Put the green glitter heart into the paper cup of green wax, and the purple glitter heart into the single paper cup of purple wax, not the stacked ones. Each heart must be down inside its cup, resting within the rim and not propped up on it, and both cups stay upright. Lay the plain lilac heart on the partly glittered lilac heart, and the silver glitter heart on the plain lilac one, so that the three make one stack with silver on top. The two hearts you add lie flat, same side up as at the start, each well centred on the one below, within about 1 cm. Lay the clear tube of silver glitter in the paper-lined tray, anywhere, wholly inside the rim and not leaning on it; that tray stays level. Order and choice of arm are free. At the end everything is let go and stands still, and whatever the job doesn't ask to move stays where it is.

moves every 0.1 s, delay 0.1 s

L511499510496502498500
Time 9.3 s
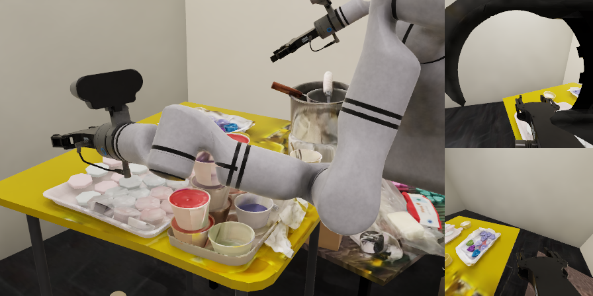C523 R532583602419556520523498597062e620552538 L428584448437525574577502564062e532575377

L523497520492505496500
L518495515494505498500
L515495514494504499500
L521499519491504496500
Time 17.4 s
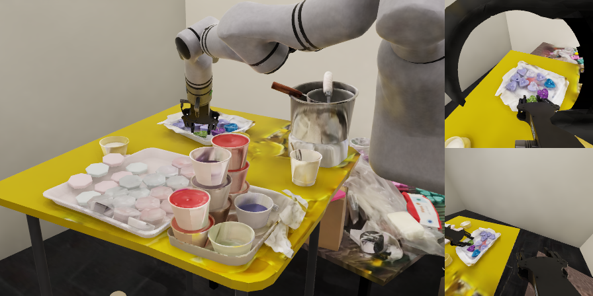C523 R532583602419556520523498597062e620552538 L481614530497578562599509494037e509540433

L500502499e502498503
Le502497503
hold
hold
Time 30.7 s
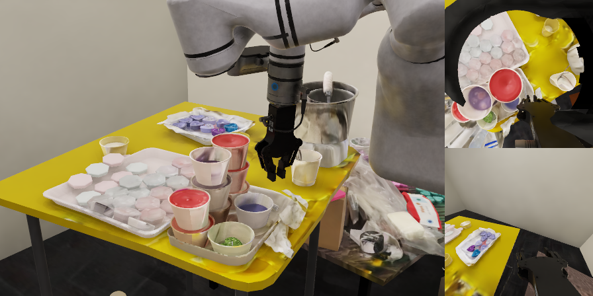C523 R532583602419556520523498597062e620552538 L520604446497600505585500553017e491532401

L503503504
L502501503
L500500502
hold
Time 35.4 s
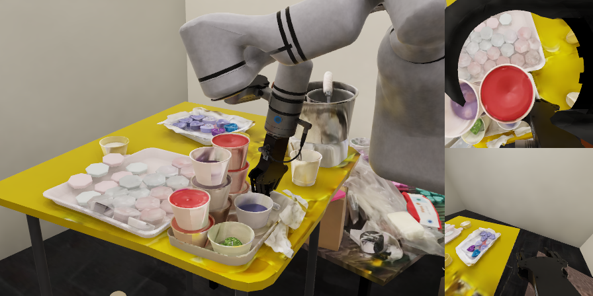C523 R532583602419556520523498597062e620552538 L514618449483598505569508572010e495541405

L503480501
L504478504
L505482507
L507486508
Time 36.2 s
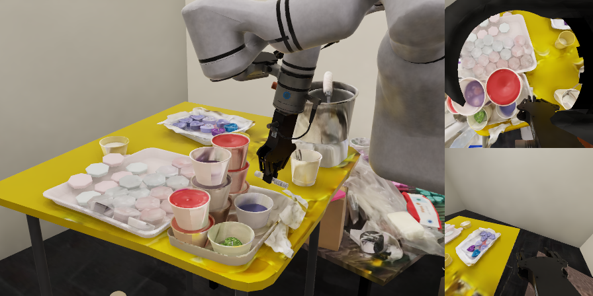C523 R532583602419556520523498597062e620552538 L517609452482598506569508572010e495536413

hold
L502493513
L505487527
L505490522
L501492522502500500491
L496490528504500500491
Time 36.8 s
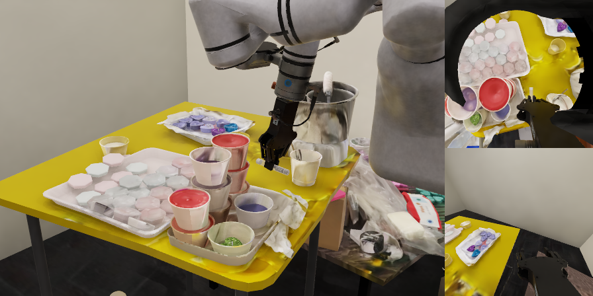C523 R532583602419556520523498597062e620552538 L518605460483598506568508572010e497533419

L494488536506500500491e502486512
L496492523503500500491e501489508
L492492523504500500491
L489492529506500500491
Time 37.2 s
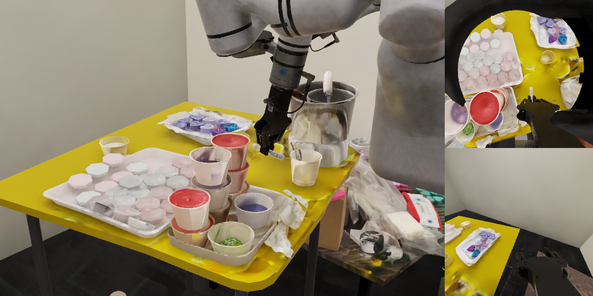C523 R532583602419556520523498597062e620552538 L517602470483598511569504572010e497530422

L485491535508499501491
L490494523506499501491
L489495522506499500491
L485495528507500500491
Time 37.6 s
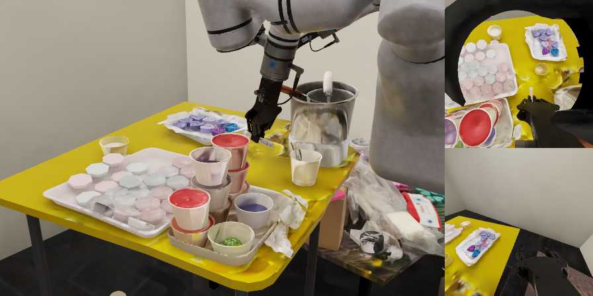C523 R532583602419556520523498597062e620552538 L513599481482597519569498573010e497529422

L480494533508499500491
L487497521505499500491
L487498521505499500491
L484498527506500500491
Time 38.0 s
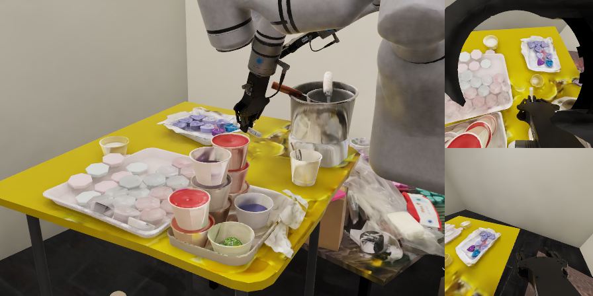C523 R532583602419556520523498597062e620552538 L507598492482594528569492572010e497529422

L480498532508499500491
L488499521505499500491
L487501520505499500491
L484502527506500500491
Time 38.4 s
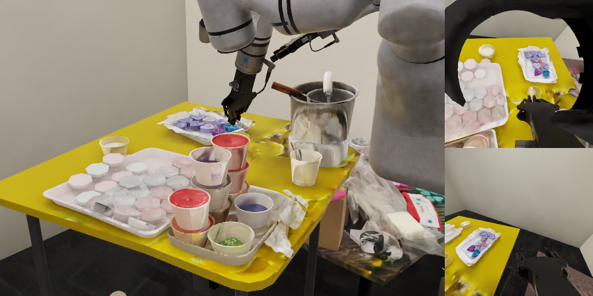C523 R532583602419556520523498597062e620552538 L500597503482591536569485571010e498530423

L479502532508500500491
L487502520505500499491e504509502
L487505519505499499491e505511502
L484509524506499499491
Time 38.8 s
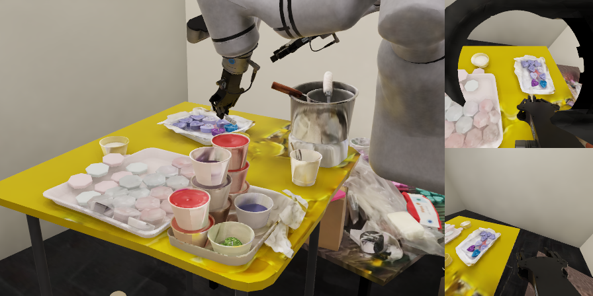C523 R532583602419556520523498597062e620552538 L494597512482588544569480570010e499532424

L480510528507499500491
L487507518505499500491
L489511517
L485515523502500499491
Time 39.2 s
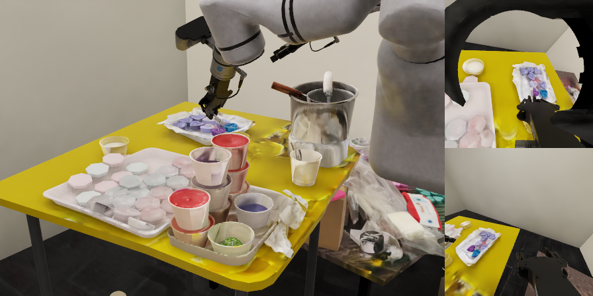C523 R532583602419556520523498597062e620552538 L486601521481585550569475568010e502534427

L486515523
L490517519
L493519517
L497513510
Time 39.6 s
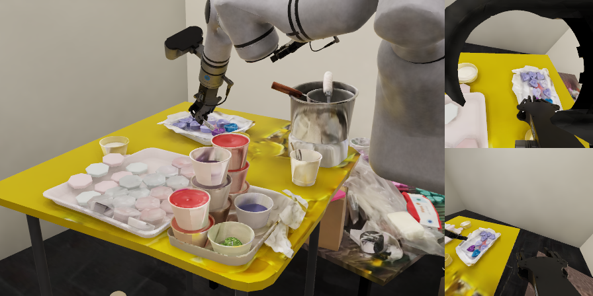C523 R532583602419556520523498597062e620552538 L480608529482584551568474568010e507535433

L500511505
L499511505
L500510503
L502505502
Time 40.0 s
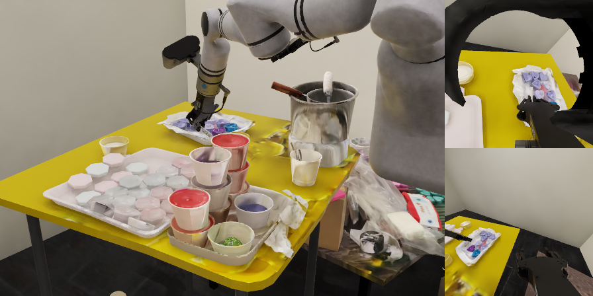C523 R532583602419556520523498597062e620552538 L480613531482584551568473569010e511535437

L502501502501501500514
L501500501501501500509
L500500500501500500506
hold
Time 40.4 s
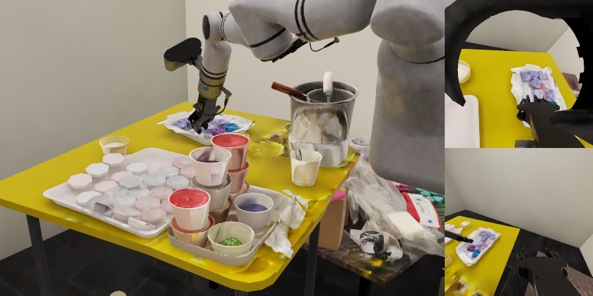C523 R532583602419556520523498597062e620552538 L481613531483584552568472568018e512535437

L497500499
L497500499
L498495497
L499489494
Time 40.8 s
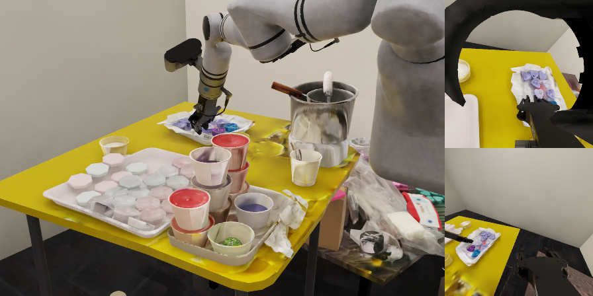C523 R532583602419556520523498597062e620552538 L481613531483584552568472568018e511536436

L499485490
L499484488
L498490492
L497497497
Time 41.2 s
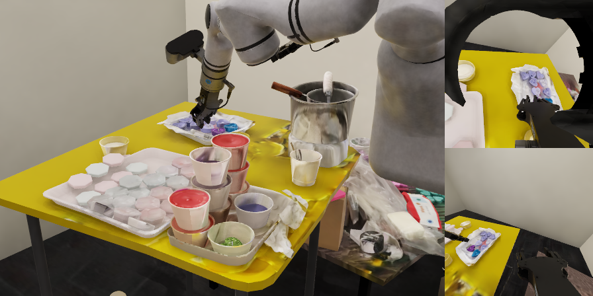C523 R532583602419556520523498597062e620552538 L482607528483583552568472567018e506536432

L497500498
L498500499
L498500499
L498500499
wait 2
L508499500497499505523
L518498501495499509523
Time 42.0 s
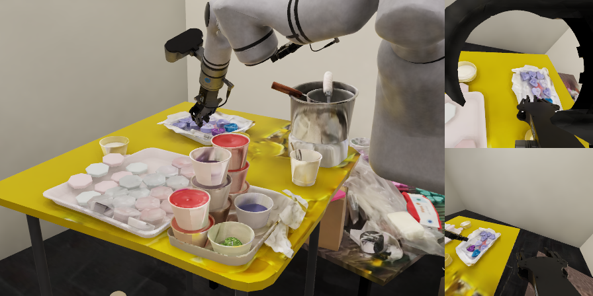C523 R532583602419556520523498597062e620552538 L481607527481584551567474569022e506536432

L527496506496502511515
L524497506497502509500
L519498504497501507500
L514498503498501505500
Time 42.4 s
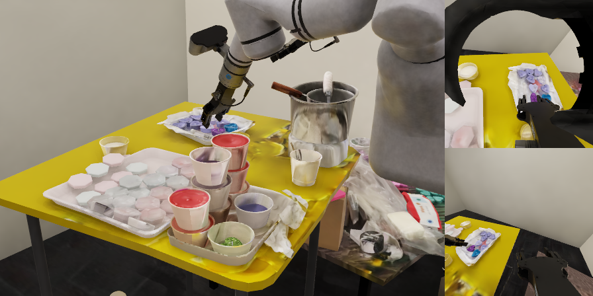C523 R532583602419556520523498597062e620552538 L488607528470584546569486571040e510535436

L512498503498501504500
L510499502498500504500
L510499502498501504500
L510500501498501503500
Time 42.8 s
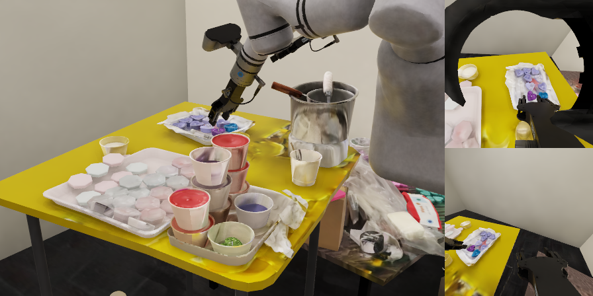C523 R532583602419556520523498597062e620552538 L493606529464583543570493571040e514533440

L509499502499500503500e506492507
L508499502499500503500e506491507
L506497503
L502498502
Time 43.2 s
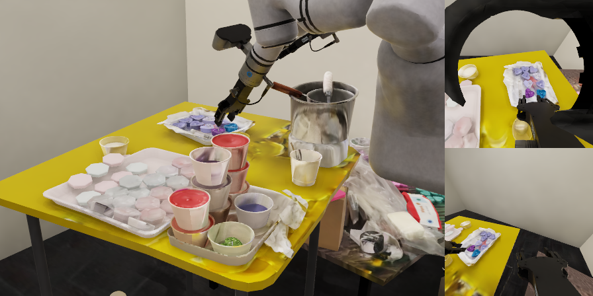C523 R532583602419556520523498597062e620552538 L495606529462582542570497571040e515532442

hold
hold
L498503502499508498500
L494506504498515495500
L489509504499511495500
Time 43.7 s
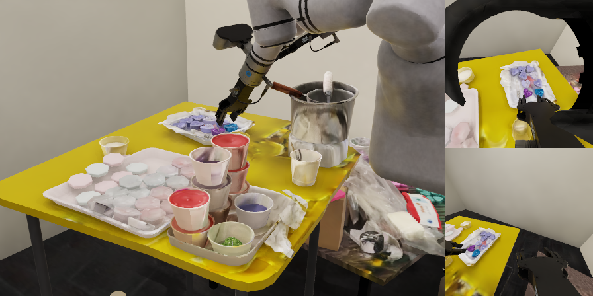C523 R532583602419556520523498597062e620552538 L496607530469584545579496561040e515532441

L489512506500505496500
L495515507500503497500
L497515507
L500511507
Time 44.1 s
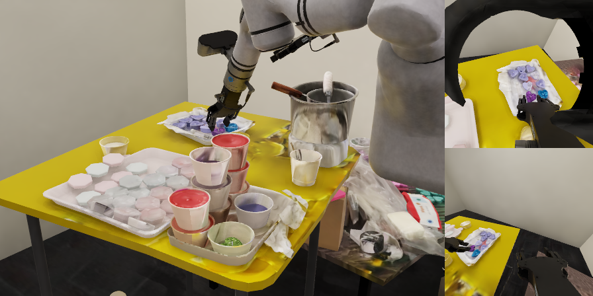C523 R532583602419556520523498597062e620552538 L492611532474585546582494557040e514533440

L501509506
L501507505
L501507502
L501505500499499500460
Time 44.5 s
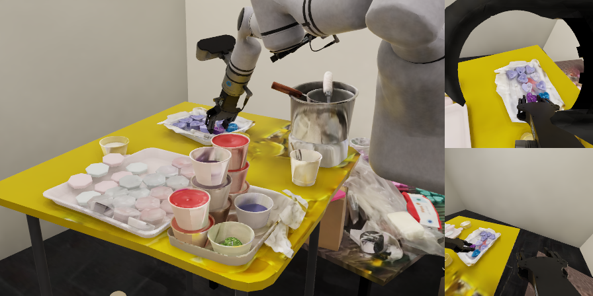C523 R532583602419556520523498597062e620552538 L491614535475585547582493557040e518533443

L501504498499499500460
L502501500500500500467
L502501500500501500467
L499501499500500500467
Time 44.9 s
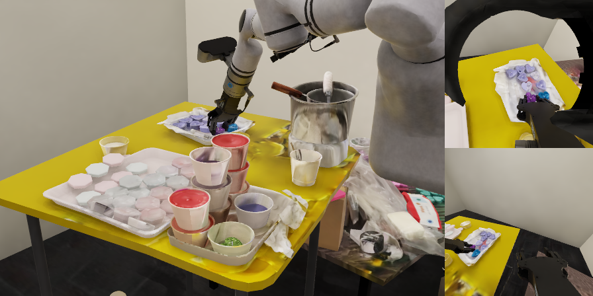C523 R532583602419556520523498597062e620552538 L492615535474585546582493558034e519533443

L500495499
L500489498
L497477497
L493468494
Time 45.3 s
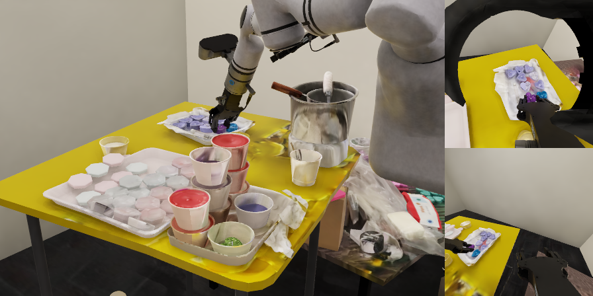C523 R532583602419556520523498597062e620552538 L493612534475585546582493557034e517532443

L493478496e486485495
L495492498e494491498
L499498501
L500497503
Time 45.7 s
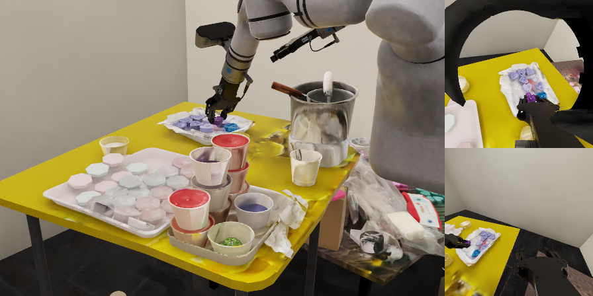C523 R532583602419556520523498597062e620552538 L491606532474585545581494558034e513528441

L500498501
hold
hold
hold
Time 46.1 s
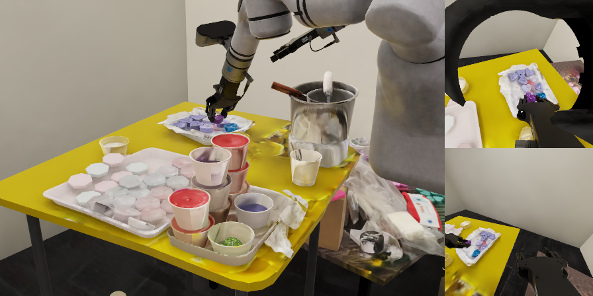C523 R532583602419556520523498597062e620552538 L491605533474585546582494558034e513528440

hold
L500495487
L500489473499499499490
L496491475
L496491475498497499490
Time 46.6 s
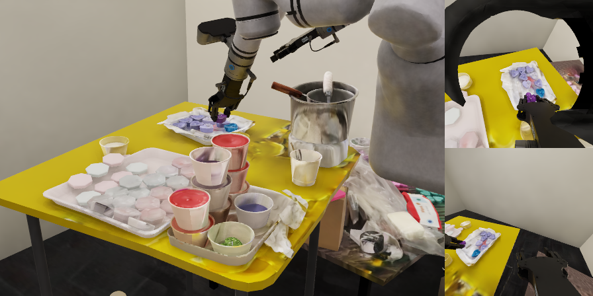C523 R532583602419556520523498597062e620552538 L492603527475586545581493558034e507527436

L503491469496496496490
L504489464495495495490
L500492476497496497490
L504494476497497497490
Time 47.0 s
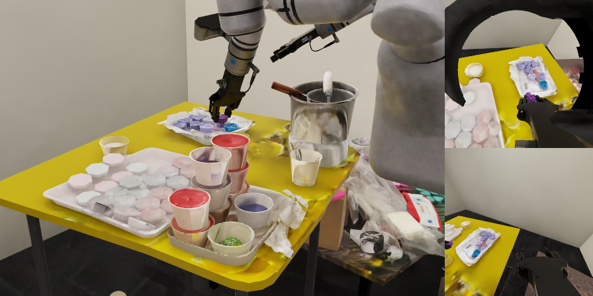C523 R532583602419556520523498597062e620552538 L494599516477589540577492563034e501525430

L509494470496496495490
L511492465495495495490
L505494476497496497490
L508495477497497497490
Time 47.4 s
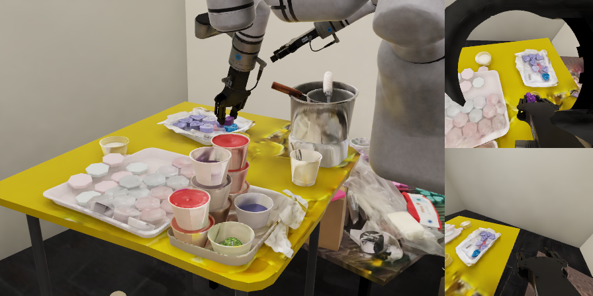C523 R532583602419556520523498597062e620552538 L498596504481592533573491568034e498522425

L512495471496496496490
L514495466495496495490
L508497476496497497490e496504492
L509498477497497497490e497505493
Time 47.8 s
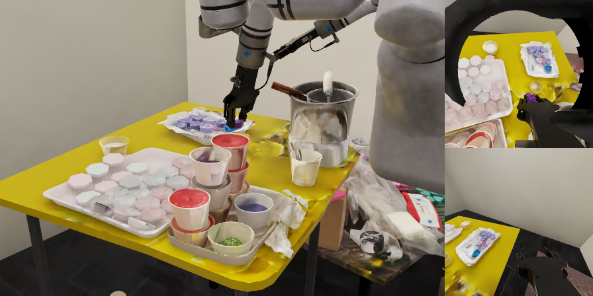C523 R532583602419556520523498597062e620552538 L502594493484595527568490573034e495521421

L515498471496495495490
L518498465495495495490
L509498477497497497490
L510499477497498497490
